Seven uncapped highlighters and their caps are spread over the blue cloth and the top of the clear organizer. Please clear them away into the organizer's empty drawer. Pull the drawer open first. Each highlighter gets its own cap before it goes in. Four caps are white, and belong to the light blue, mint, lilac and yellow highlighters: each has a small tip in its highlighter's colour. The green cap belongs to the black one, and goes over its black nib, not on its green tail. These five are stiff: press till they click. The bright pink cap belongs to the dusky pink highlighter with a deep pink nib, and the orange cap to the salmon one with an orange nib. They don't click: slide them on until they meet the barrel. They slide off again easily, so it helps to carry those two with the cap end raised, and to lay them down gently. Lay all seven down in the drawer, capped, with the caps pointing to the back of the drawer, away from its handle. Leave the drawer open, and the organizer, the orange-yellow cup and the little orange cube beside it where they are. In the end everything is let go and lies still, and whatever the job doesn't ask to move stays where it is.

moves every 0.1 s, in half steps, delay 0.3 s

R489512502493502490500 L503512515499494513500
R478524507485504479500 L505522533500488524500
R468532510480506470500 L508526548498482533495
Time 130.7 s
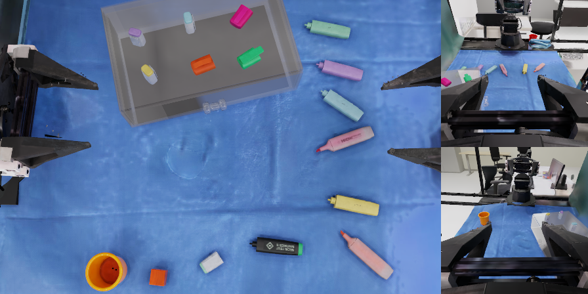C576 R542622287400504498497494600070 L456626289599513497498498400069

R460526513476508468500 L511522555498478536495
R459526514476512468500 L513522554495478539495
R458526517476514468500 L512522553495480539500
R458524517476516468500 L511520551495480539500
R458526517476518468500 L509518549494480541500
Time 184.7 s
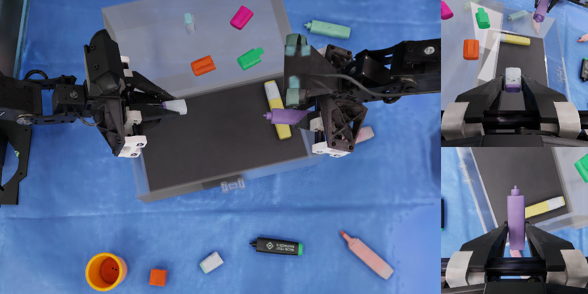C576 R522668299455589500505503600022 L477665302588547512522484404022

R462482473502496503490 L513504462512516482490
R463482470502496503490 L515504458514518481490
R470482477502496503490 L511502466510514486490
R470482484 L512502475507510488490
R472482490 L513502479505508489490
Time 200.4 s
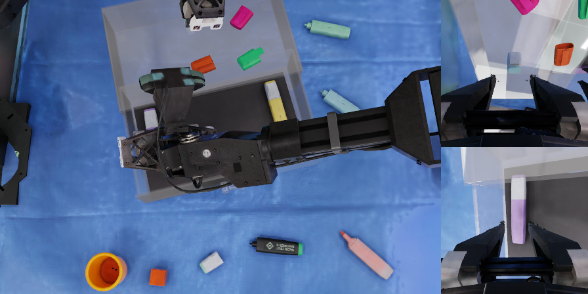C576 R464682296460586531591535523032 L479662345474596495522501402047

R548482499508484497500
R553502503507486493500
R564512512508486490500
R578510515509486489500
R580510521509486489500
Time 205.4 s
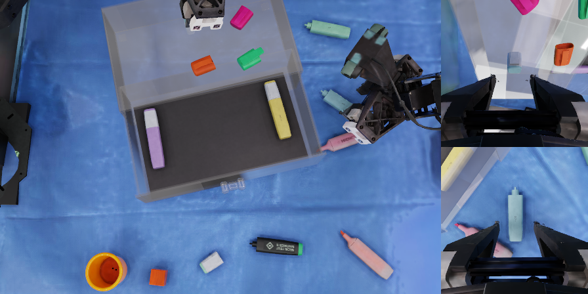C576 R551689315465590526560500580047 L479662345474596495522501402047

R492538503500502500500 L501554497499498498500
R492538503 L498558497
R496530501 L495548496
R498514501502494499495 L496526498498500501495
R501506502502496499495 L496516498499498503495
L496510498
L496508498
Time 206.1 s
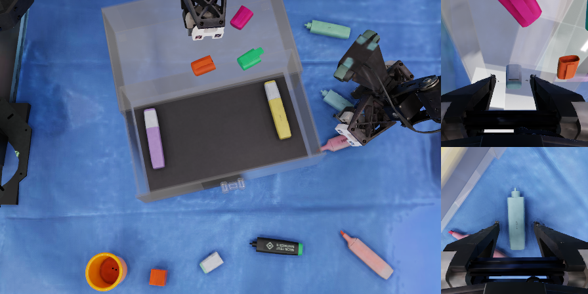C576 R550696315465590526560501580046 L480669345475597495522501402046

L496508498
L496506498
R500500500500500500460 L496506498498500501460
R502500499500500500460 L497504499498500501460
R502500499500500500471 L497504499498500501471
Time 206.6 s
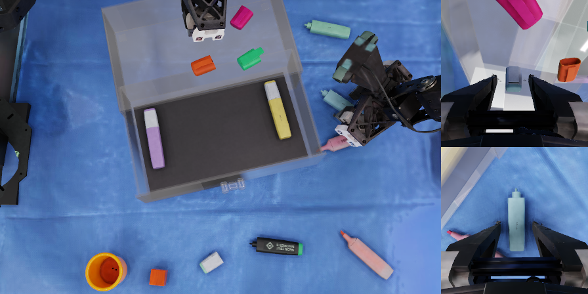C576 R549696316465590526560500580043 L480670345475597495523501403043

R500500500502500499478 L499502498500500500479
R502500499500500500478 L500500500500500500479
R500500500500500500478 L498500501500500500479
R496472501505498507490 L504478502507500488490
R491446501509496513490 L509458503512500475490
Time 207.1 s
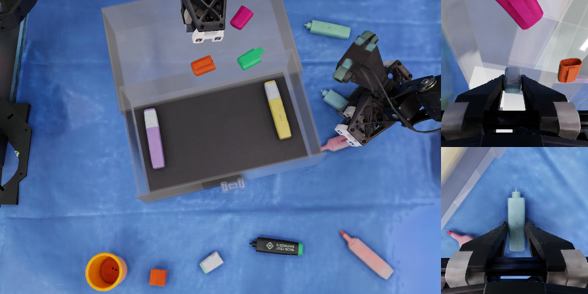C576 R550696316465590527560500580023 L479671344474596494523500403021

R491424501512494518490 L510452493515500465490
R498420497514490517490 L509448482519500460490
R503436493512492514490 L507460478515502468490
R502438492511492512490 L509466470514504467490
R499432491511490512490 L510470462514506464490
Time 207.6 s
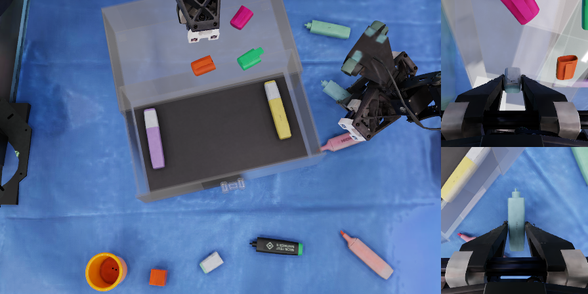C576 R547684317456584532558500582023 L480667344489599501524504403021

R498440489508490509490 L511472466514506467490
R481444479506486505490 L512472460514506464490
R463444470506480501490 L510474457513506459490
R448452463503476498490 L511472449514506454490
R443464459501476494490 L512474446515508451490
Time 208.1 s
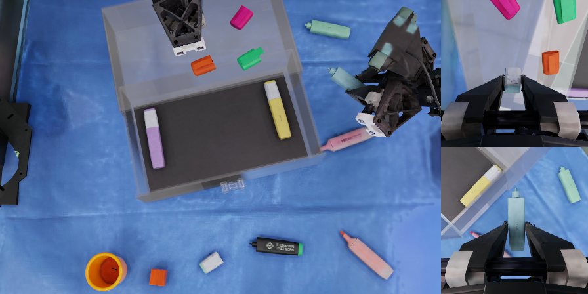C576 R548672316448578535553497585023 L480663338511599511522508403021

R441480460497478492490 L510478440512510450490
R440488458498478489490 L510480440511510449490
R442494457497478488490 L510482437509510450490
R441494456496478491490 L510486433508512451490
R441494456494478492490 L509490428506514452490
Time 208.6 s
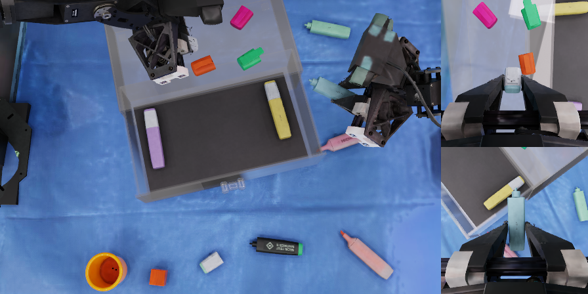C576 R537665309447581527537493593023 L480660327544588519520511403021

R441494456494480492490 L510492426503514452490
R441494456494480492490 L507496422501514451490
R441494456495478493490 L506500421502516453490
R441494456494478495490 L507506418500518454490
R443492456494480495490 L506512421497518456490
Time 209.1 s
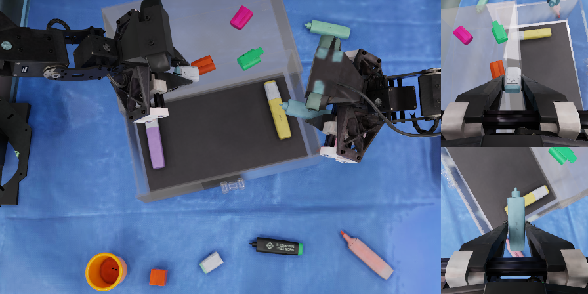C576 R527666301452586517522493597023 L481659313573566517515508401021

R459490468494486499490 L504512442498514472490
R464492472494488499490 L502518450498512479490
R465490473496488501490 L503520454498510482490
R465490473496488501490 L504522456498510482490
R470490474497490502490 L503520459497510485490
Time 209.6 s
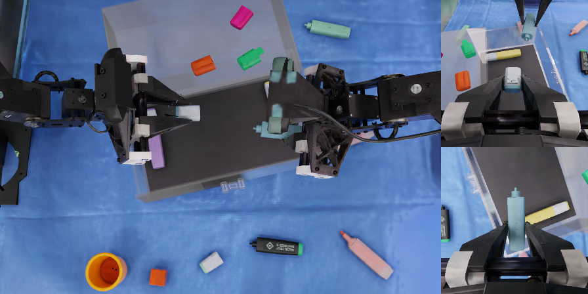C576 R518666295455589508510496599023 L482660299590544508507504400021

R478490481498492501490 L501516473496506491490
R477490484498494501490 L505512479497504492490
R475490488498494504490 L510512483497504492490
R475488488498494504490 L514510481499504491490
R474488491498494504490 L514510481499504491490
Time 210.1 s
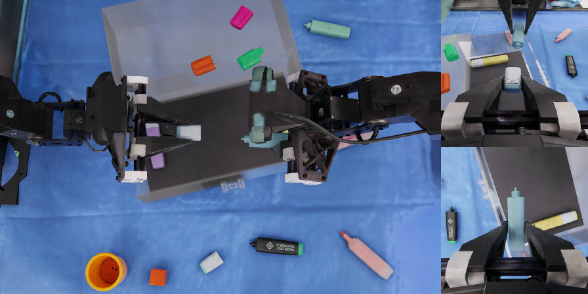C576 R514666292457590504505498600023 L482663293594534503502502400021

R474488491498496504490 L515510480499504491490
R474488494498496504490 L515508480499504491490
R479490495 L513506484498504494490
R485488496 L509504489
R489488498 L509500492
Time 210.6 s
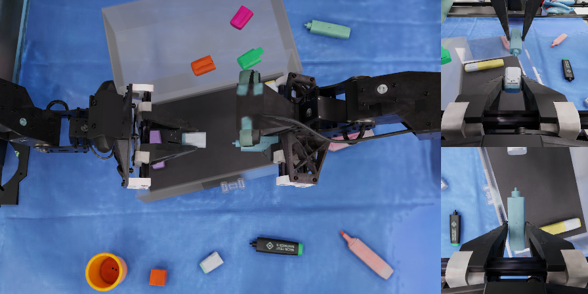C576 R510667290457590501502500600023 L484664291596528501501501400021

R491488497 L507500493
R491488497 L507500493
R491488497 L507500493
R492490498 L505498494
R496494498 L504498495
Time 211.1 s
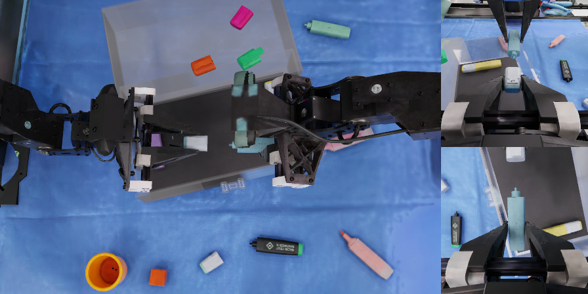C576 R509666290457590501502500600023 L485665290596527500500500400021

R496494498 L503498498
R497496499
hold
hold
hold
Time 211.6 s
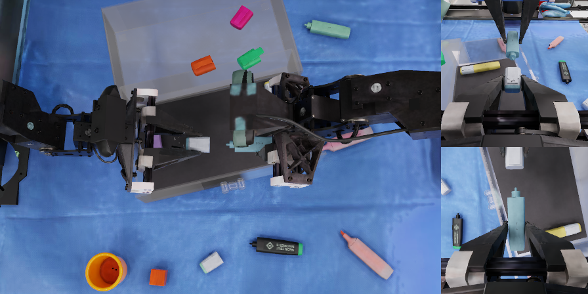C576 R508665290456590500501500600023 L486665289596527500500500400021

R499498498 L500502500
R497498499 L503502501502498499490
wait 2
R499500498 L504500502
R496500498 L505500504
R493502500 L507498503
R492502498 L507500503
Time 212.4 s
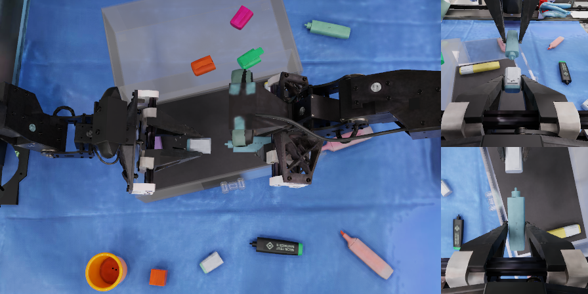C576 R508665290455589500501500600023 L486665289596526500500500400021

R487502499 L511500502
R484500501 L514502503
R482500502 L514504503
R483500504 L514506503
R482498502499502503490 L511504502
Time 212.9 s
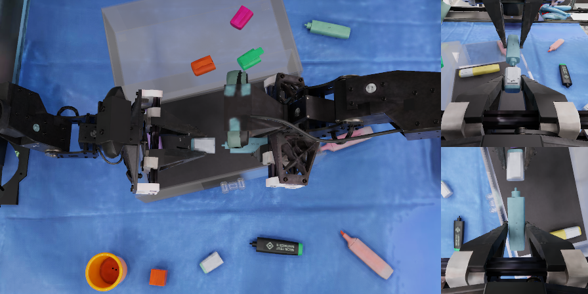C576 R506665290456590500501500600023 L488664289597526500500500400021

R481494504500502507490 L511500502
R483494504500502507490 L508502502
R478490503500502510490 L511498502
R473486504502500513490 L516494501
R471482503500500514490 L517492500
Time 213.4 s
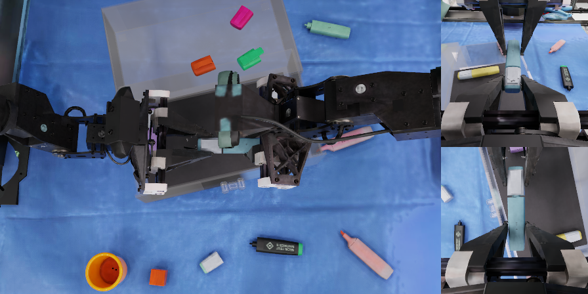C576 R504666290456590500501500600023 L490665289596526500500499400021

R473482504502502513490 L516492501
R475478505500502514490 L516490501
R473478504500500514490 L516486501
R473476504500502514490 L514488503
R475476505500502514490 L514486503
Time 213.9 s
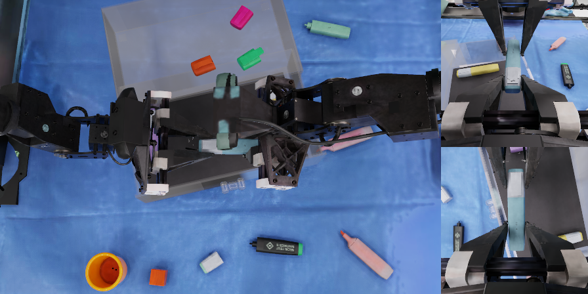C576 R504667289456590500501500600023 L491666289596528500500500400021

R475476505500502514490 L514486503
R475476505500500514490 L514486503
R475476505500500514490 L514486503
R475476505500502514490 L514486503
R473476506500502514490 L514486503
R473476506500502514490 L514486503
R473476506500502514490 L514486503
R473476506500502514490 L514486503
R487488502500500507490 L508494502501500497490
R499498498500500500490 L502500499500500500490
R497498499 L502500499500500500523
R496496501 L503500501500500500523
R497496499 L501500502500500500519
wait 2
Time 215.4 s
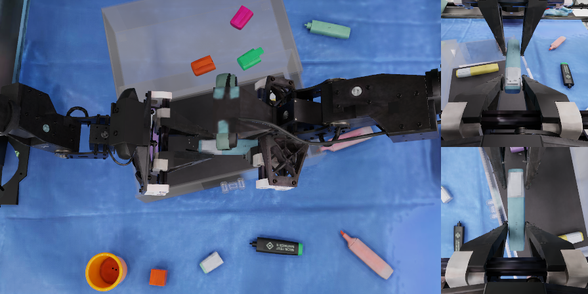C576 R503666289456590500501500600023 L491666289596528500500500400040

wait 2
R514500500499506498490 L479488502497500499500
R530502501499510496490 L459476504494502502500
R533502509499524491490 L458476524483498511500
R530504511498534489490 L467488544477494520500
R526510514499542488490 L477500562477488530500
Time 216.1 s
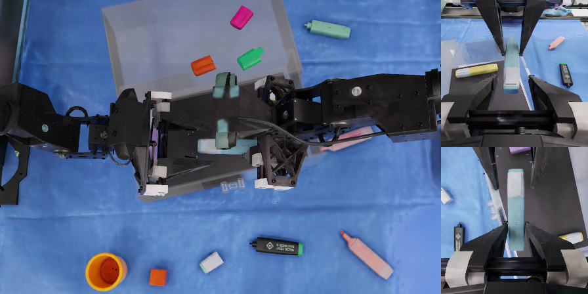C576 R504666290456590501504501600023 L489664288596528498498498400043

R521508517500542490490 L482504566482486534500
R517506518503542491490 L491498564489482534500
R514506517504542492490 L495498567496480534500
R512508518507544495490 L495496567503476532500
R514510517507542495490 L495494567509474530500
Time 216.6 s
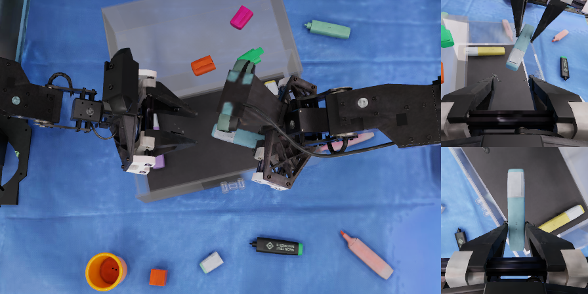C576 R509667292464593512535501594023 L483664298587548499510481402043

R512510518511542498490 L495492564514472527500
R514510520512542499490 L497492563515470526500
R511514517511542498490 L497490556519470521505
R510518515509542499490 L498492550520472518505
R509528513505542494490 L500496529517484510500
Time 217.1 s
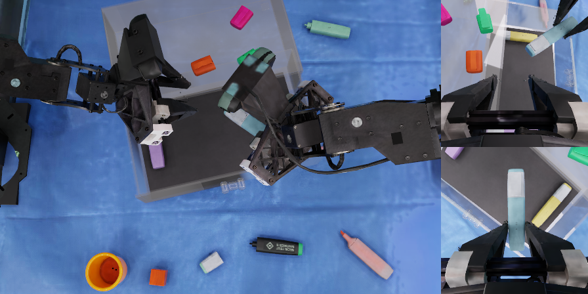C576 R511668296472592527565497576023 L482665312572567518533490406043

R508536512502544492490 L503494515511494505500
R506544508497544488490 L502496506
R506546505495544489490 L502496503
R507550510495544486490 L504496502
R507554517497544485490 L503496501
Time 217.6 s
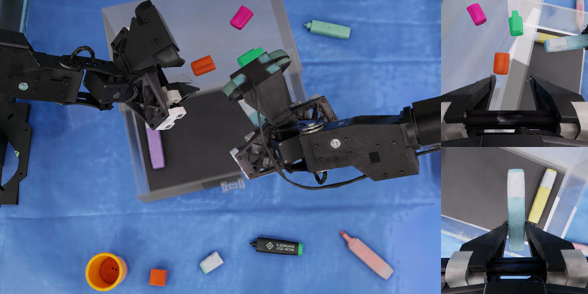C576 R512674297485592536586494550023 L481664318563570533546500411047

R501546533505532487490 L503498501
R500538546511520488490
R498528550513512491490
R500520543512510492490
R502516535511506495490
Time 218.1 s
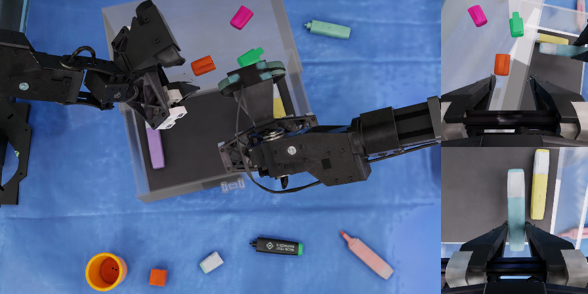C576 R512684299502593537595487528023 L481664318563570533545501411047

R505516528511504498490
R504516524509504499490
R506518523508504497490
R509518520507502495490
R507518522508502497490
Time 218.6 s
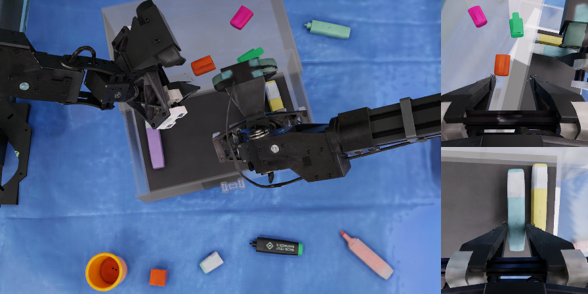C576 R510688304504590543596484524023 L481664318563570533545501411047

R507516522508502497490
R511512519505504497490
R513506515505504497490
R512502514503504498514
R512502514502504496509
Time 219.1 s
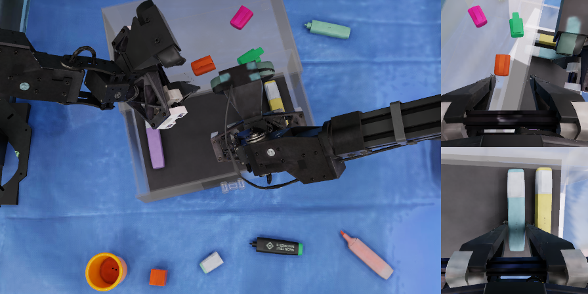C576 R510691305504589545596484524023 L481664318563570533545501411047

R513504513502502496507
R512504514
R511502512
R510502508
R508502504
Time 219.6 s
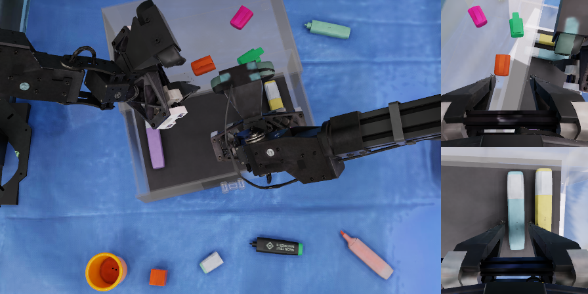C576 R510691306504589546596484523031 L481664318563570533545501411047

hold
hold
hold
hold
hold
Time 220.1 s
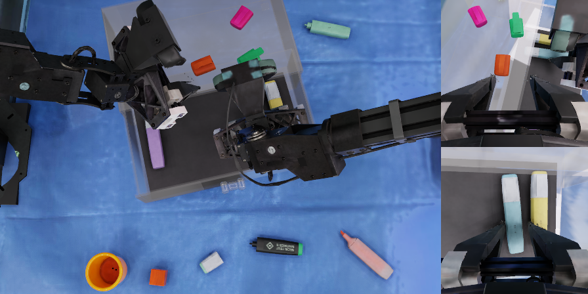C576 R511692307506588546596482523031 L481664318563570533545501411047

R494488499
R487476499
R481454496
R473434496
R477416491496490512500 L516500506500498500500
R484402487495482521500 L531504513498496501500
R490410485495480521500 L535504515
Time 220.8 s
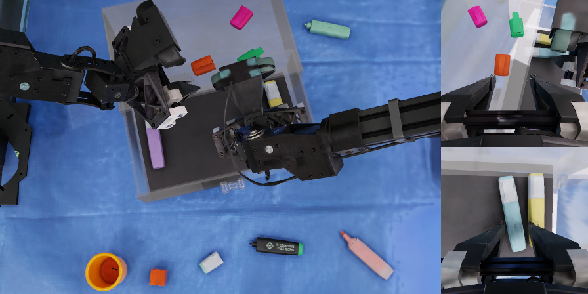C576 R511688307508588547595479522031 L481664318563570533545501411047

R501430470494472519500 L545506520498494501500
R508440458494462519500 L556508529501490502500
R508458434495454518500 L565508535501488502500
R509474417496450515500 L568506539500488500500
R507488408497448509500 L565506538499488498500
